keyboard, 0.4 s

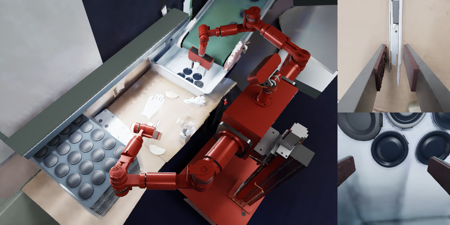R 201 1211 1099, 0 99 12, -79 -7 61, 93. L -103 1263 648, 15 92 37, 93 0 -38, 20. Camera 1281, 0 85 53, 100 0 0

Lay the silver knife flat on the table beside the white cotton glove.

R> r12 L> r3 z9
